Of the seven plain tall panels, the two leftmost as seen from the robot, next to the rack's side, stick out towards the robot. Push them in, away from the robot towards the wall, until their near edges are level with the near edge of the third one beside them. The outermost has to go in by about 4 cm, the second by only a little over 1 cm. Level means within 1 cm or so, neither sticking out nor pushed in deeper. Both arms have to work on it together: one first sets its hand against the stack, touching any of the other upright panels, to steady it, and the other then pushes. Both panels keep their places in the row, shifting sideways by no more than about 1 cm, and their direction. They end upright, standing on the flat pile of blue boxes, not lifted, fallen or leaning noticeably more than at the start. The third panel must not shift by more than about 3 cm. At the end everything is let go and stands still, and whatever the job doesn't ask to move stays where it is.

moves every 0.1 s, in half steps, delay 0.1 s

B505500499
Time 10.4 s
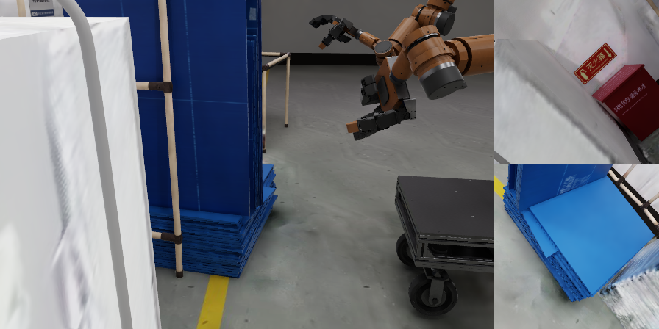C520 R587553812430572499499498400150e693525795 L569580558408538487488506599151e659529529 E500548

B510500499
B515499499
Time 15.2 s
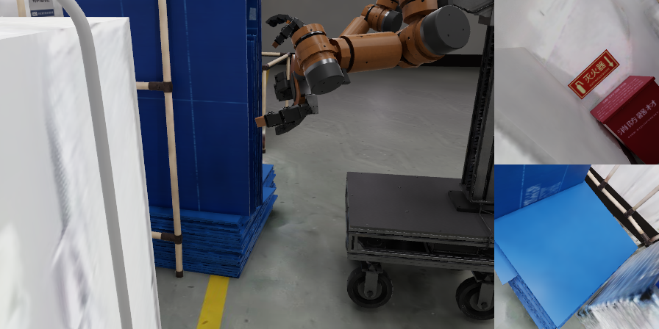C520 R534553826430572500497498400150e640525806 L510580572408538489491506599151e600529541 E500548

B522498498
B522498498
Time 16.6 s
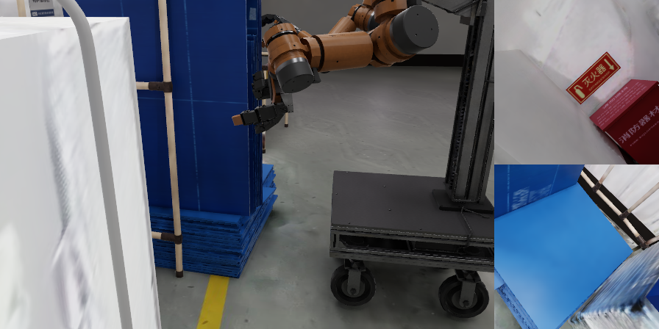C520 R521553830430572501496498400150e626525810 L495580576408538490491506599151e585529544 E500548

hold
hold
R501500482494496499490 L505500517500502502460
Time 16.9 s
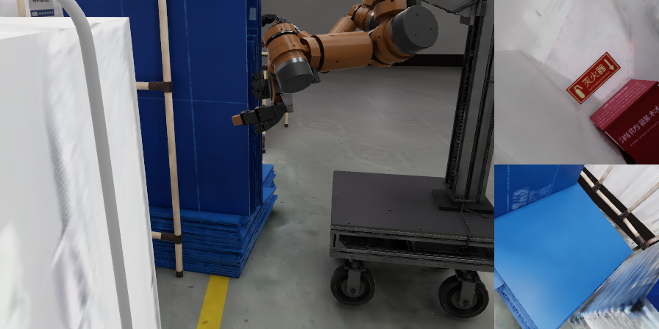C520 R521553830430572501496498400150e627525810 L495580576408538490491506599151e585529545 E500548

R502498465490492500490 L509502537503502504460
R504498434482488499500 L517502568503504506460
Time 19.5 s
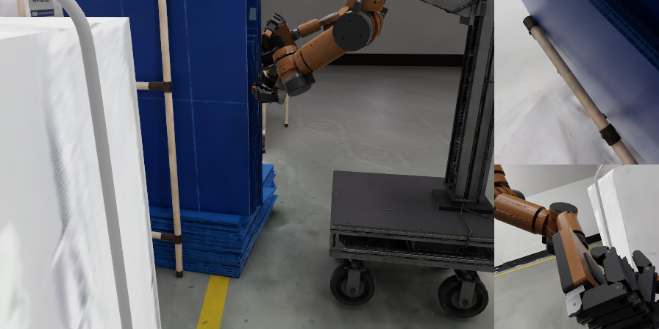C520 R512548720477509403548414481140e618522798 L504581688403500523523489597000e580520588 E500548

hold
hold
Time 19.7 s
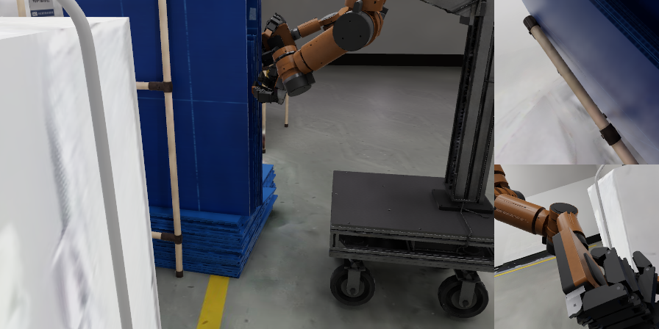C520 R512548720477509403548414481140e618522798 L504581688403500523523489597000e579520588 E500548

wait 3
R498500500
R496500501 L498500498
R496500499 L495500497
R496500499e481492510 L495500497
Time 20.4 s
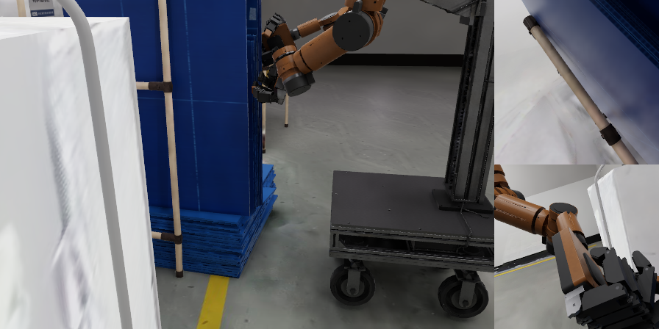C520 R512548720477509403548414481140e618522798 L504581688403500523523489597000e579520588 E500548

R496500499e478492512 L495500497e485502484
R494500499 L496500499e485502483
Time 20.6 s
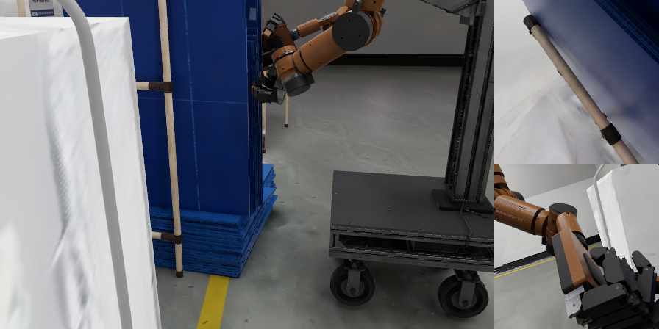C520 R512549720477508403548414481140e616521799 L503581687403500523522489597000e579520587 E500548

R494500499 L496500499
R496500499 L495500497
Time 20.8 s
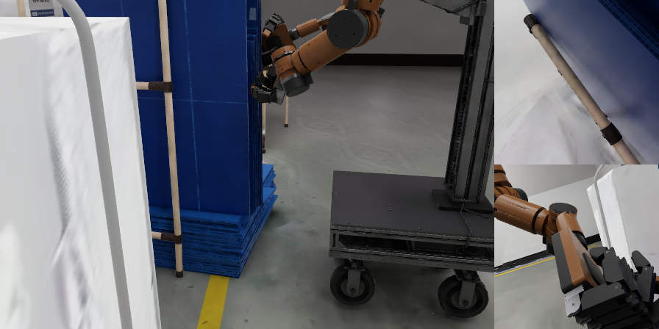C520 R511548720477509403548414481140e615521799 L503581687403500523523489597000e577520586 E500548

R496500499 L495500497
R496500499e483492507
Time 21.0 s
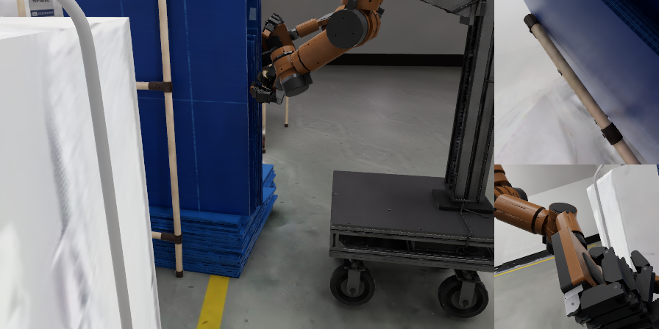C520 R511548720477509403548414481140e614520799 L502581687403500523523489597000e577520586 E500548

R496500501e479492510
R496500501 Le490500490
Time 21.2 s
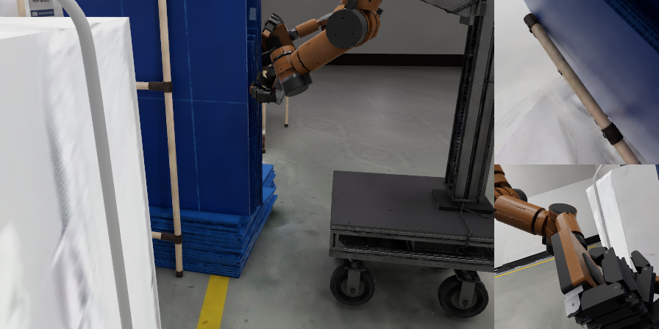C520 R510549719477508403548414481140e613520799 L502581687403500523523489597000e576520585 E500548

R500500500
R500500500
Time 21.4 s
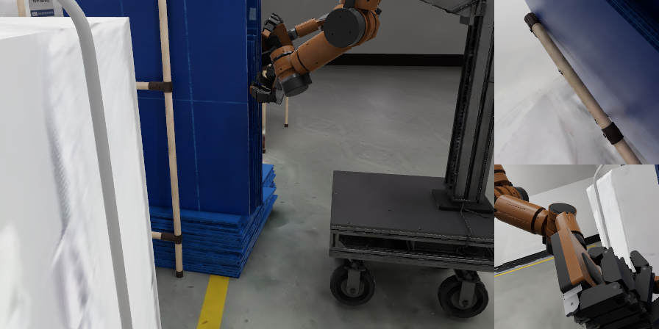C520 R510548720477509403548414481141e612519800 L502581687403500523523489597000e576520585 E500548

hold
hold
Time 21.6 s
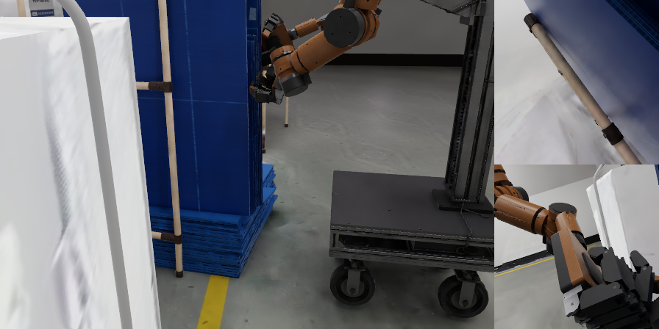C520 R510548720477509403548414481140e612519800 L502581687403500523523489597000e576520585 E500548

R498500500 L494498501
R496500501 L488498502
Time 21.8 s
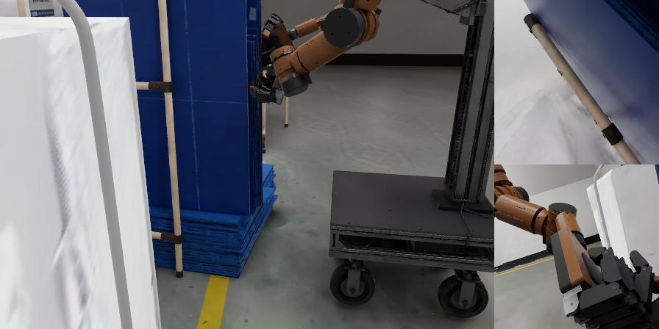C520 R510548720477509403548414481141e612519800 L502581687403500523523489597000e575520585 E500548

L490498502
L494498501
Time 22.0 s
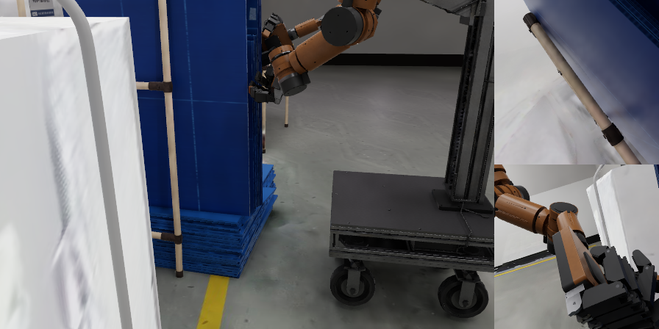C520 R510548720477509403548414481141e612519800 L501581687403500523523489597000e574519585 E500548

L496500501
Re485492507 L494500501
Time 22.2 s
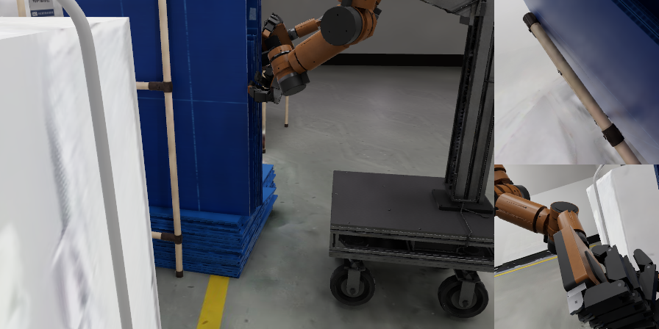C520 R510548720477509403548414481141e612519800 L500581687403500523523489597000e574519586 E500548

Re483492509 L494498499
L494498499
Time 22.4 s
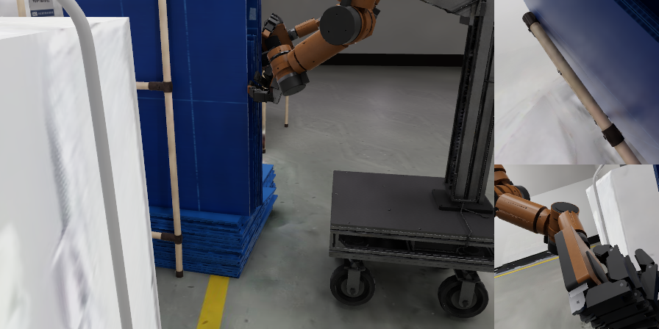C520 R510548720477508403548414481141e610518800 L500581688403500523523489597000e573519586 E500548

L494500501
L494500501e486496492
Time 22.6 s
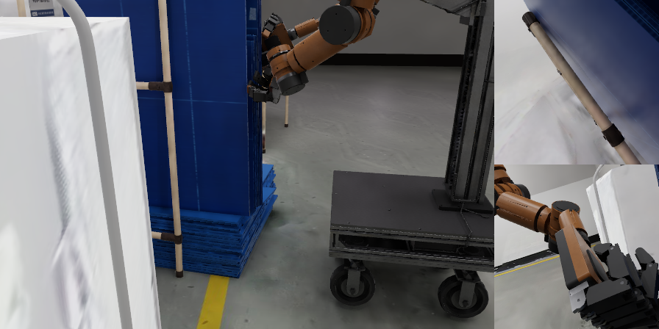C520 R509548720477509403548414481141e610518801 L499581688403500523523489597000e573518586 E500548

L494498501e484496491
L496498501
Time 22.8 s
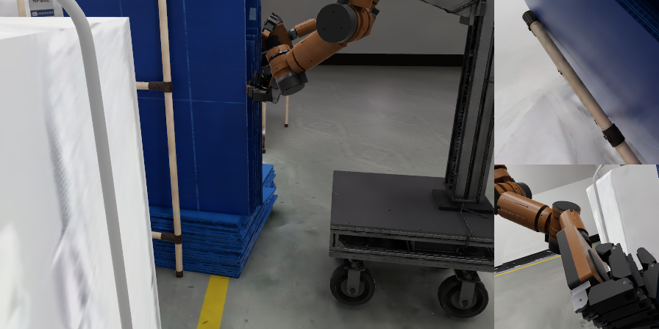C520 R509548720477509403548414481141e610518801 L499580688403500523523489597000e571518585 E500548

L494498499
Re487492506 L494500501
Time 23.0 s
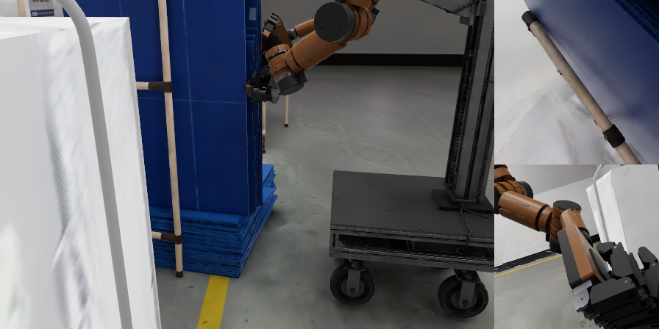C520 R510548720477509403548414481141e610518801 L499580688403500523523489597000e571518585 E500548

Re485492507 L494500501
L494498501
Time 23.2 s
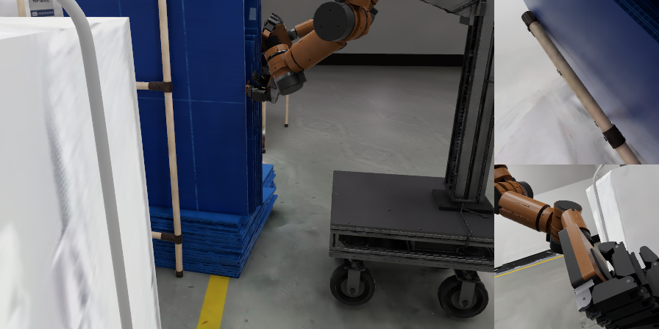C520 R510548720477508403548414481141e609517801 L498580688403500523523489597000e570517586 E500548

L494498499
L494500499
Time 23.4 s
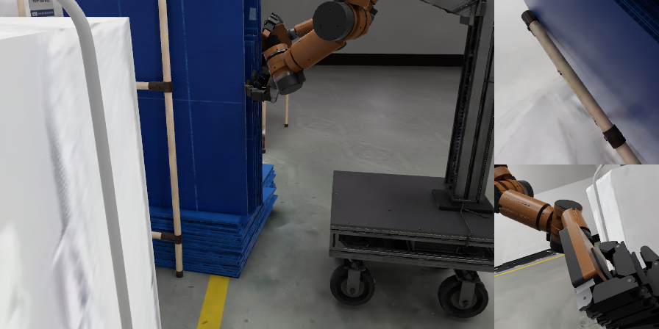C520 R509548720477509403548414481141e608517801 L498580688403500523523489597000e570517586 E500548

R498500500 L494500501
L492500501
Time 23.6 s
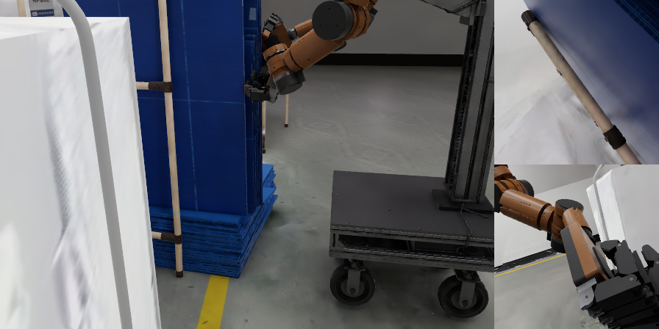C520 R509548720477508403548414481141e608517801 L497580688403500523523489597000e569517586 E500548

L492498499
L500500500 B500500500
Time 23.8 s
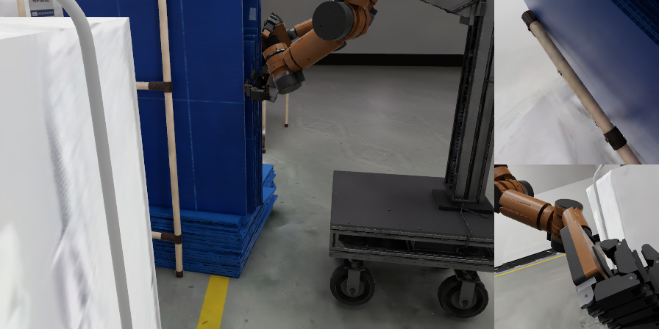C520 R509548720477508403548414481141e608517801 L497580688403500523523489597000e569517586 E500548

L500500500
L498504498
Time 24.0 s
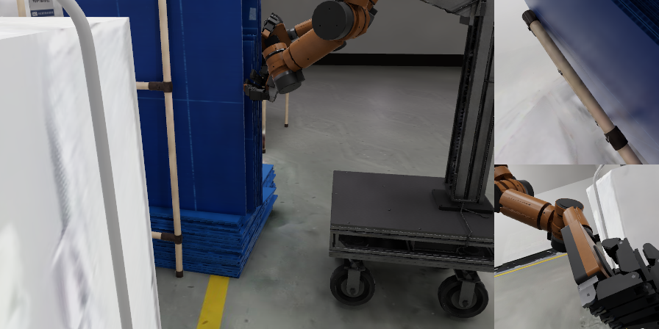C520 R509548720477508403548414481141e608517801 L497580688403500523523489597000e569517586 E500548

hold
L498500498
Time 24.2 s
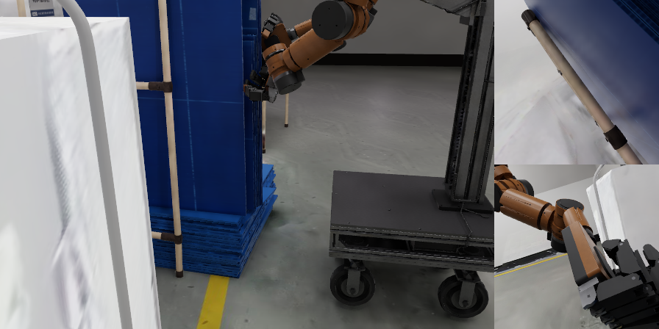C520 R509548720477509403548414481141e608517801 L496580688403500523523489597000e569517586 E500548

L496500499
L494500499
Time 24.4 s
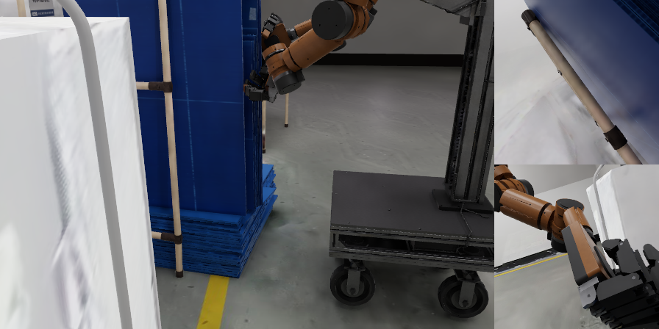C520 R509548720477509403548414481141e608517801 L496580688403500523523489597000e569516587 E500548

L494500501
L492498501
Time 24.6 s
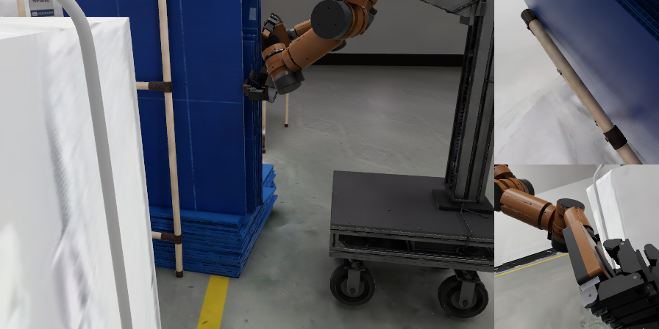C520 R509548720477509403548414481141e608517801 L496580688403500523523489597000e568516587 E500548

L492498501
L494500501
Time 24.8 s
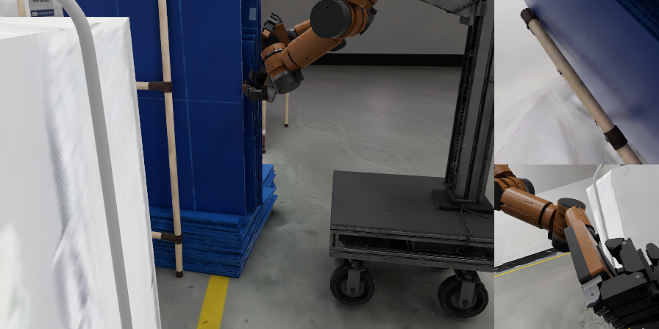C520 R509548720477509403548414481141e608517801 L495580688403500523523489597000e568516587 E500548

L494500499
L492498499
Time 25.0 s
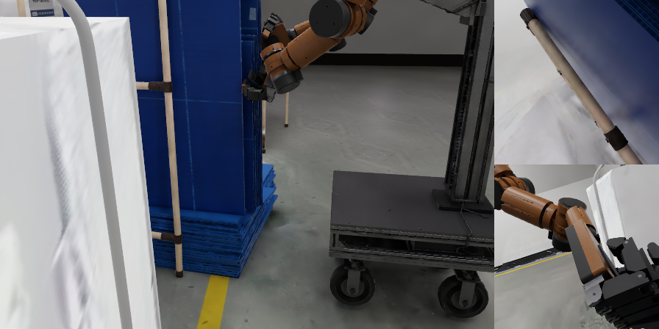C520 R509548720477509403548414481141e608517801 L495580689403500523523489597000e567515588 E500548

L494498501
L494498501
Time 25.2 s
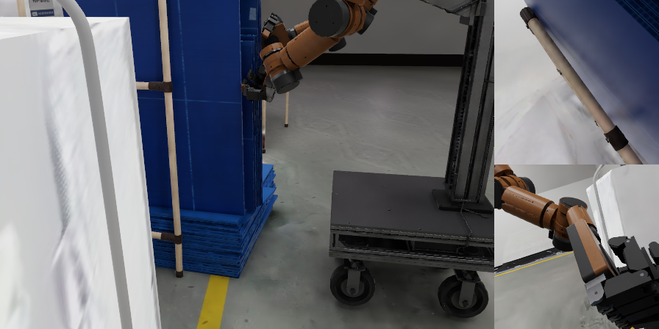C520 R509548720477509403548414481141e608517801 L494580689403500523523489597000e567515588 E500548

L494498499
L492498499
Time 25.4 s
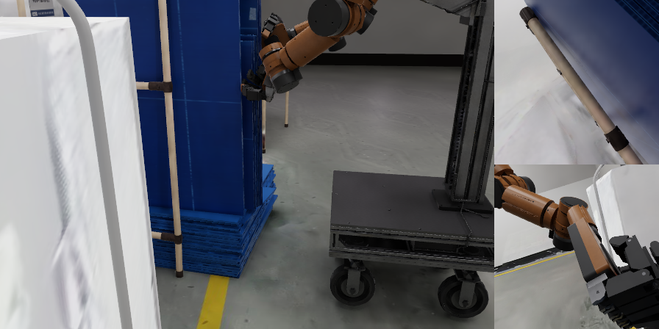C520 R509548720477509403548414481141e608517801 L494579689403500523523489597000e566514588 E500548

L492500501
L494500501
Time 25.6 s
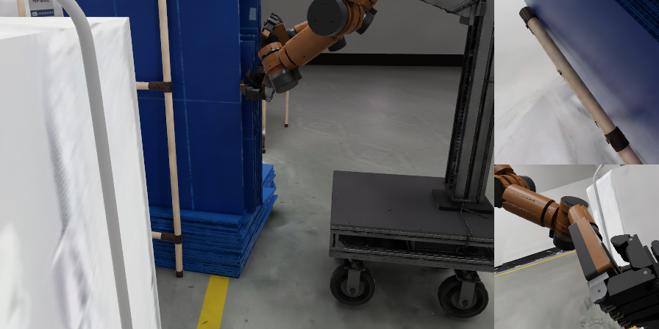C520 R509548720477509403548414481141e608517801 L493579689403500523523489597000e566514589 E500548

L496500499
L496498499e489496494
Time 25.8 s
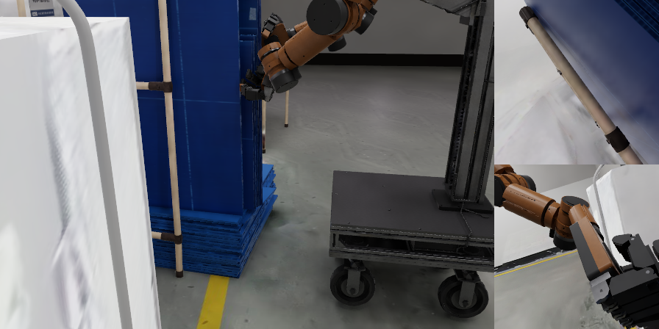C520 R509548720477509403548414481141e608517801 L493579689403500523523489597000e565514589 E500548

L496498499e489496494
L496500501
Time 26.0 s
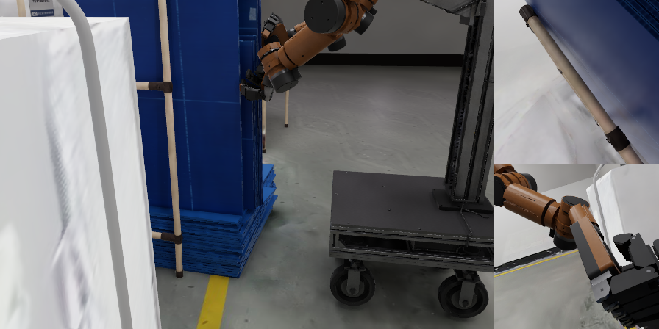C520 R509548720477509403548414481141e608517801 L492579689403501523523489597000e564513589 E500548

L494500501
L494500499
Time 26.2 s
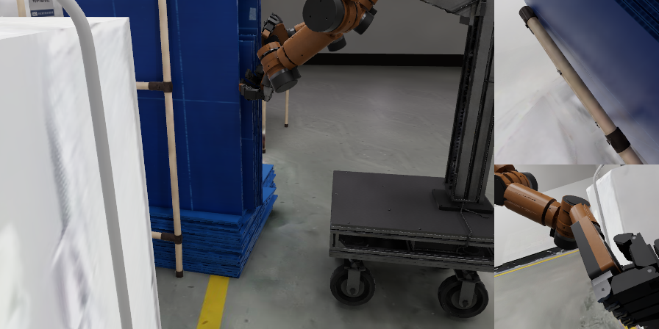C520 R509548720478509403548414481141e608517801 L492579689403500523523489597000e564513589 E500548

L494500499
L494498499
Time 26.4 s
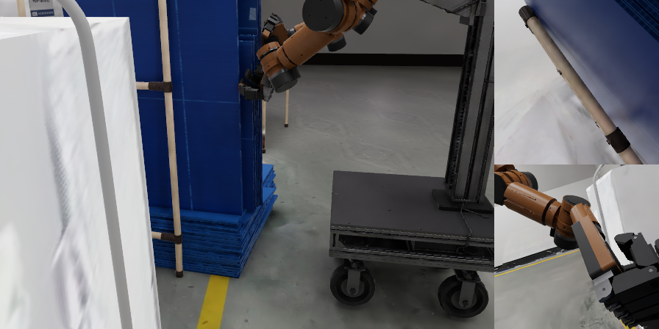C520 R509548720478509403548414481141e608517801 L492579689403500523523489597000e563512589 E500548

L496498499
L496500499
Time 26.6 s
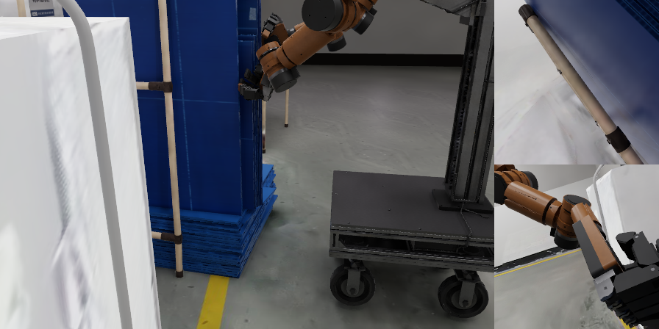C520 R509548720478509403548414481141e608517801 L491579689403500523523489597000e563512589 E500548

L494500499
L494498499
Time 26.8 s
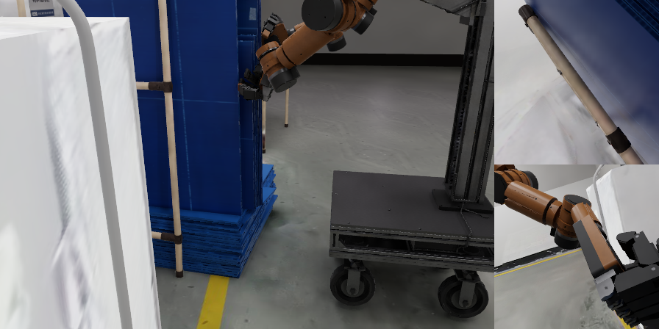C520 R509548720478509403548414481141e608517801 L491579689403500523523489597000e563512590 E500548

L496498501
hold
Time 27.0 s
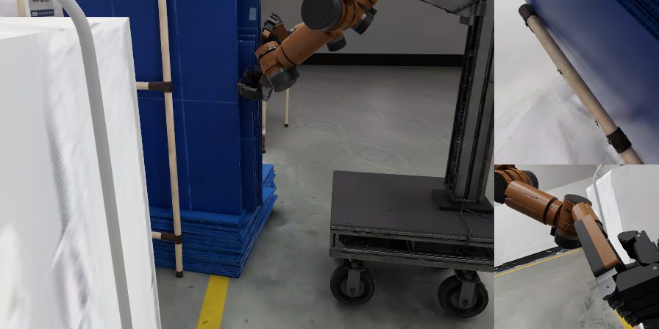C520 R509548720478509403548414481141e608517801 L491579689403500523523489597000e562512590 E500548

hold
hold
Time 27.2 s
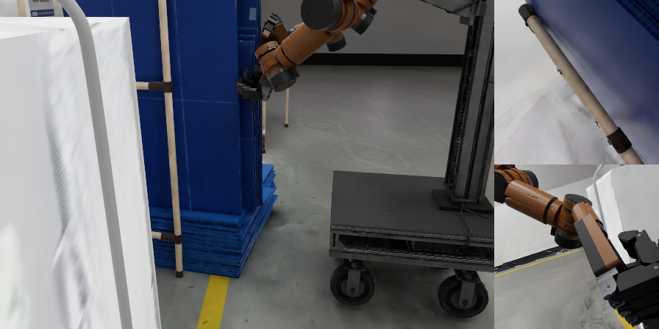C520 R509548720478509403548414481141e608517802 L490579689403500523523489597000e563512589 E500548

hold
R511500502 L513500494
R521500504 L527500491
R539500511 L554504482
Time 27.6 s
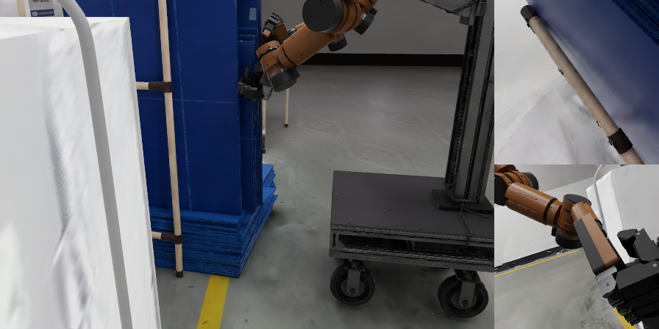C520 R511548720477508403548414481140e609518802 L492578689403500523522489597000e565514587 E500548

R553500521 L573502474
R557502532500500500510 L584502462500502500540
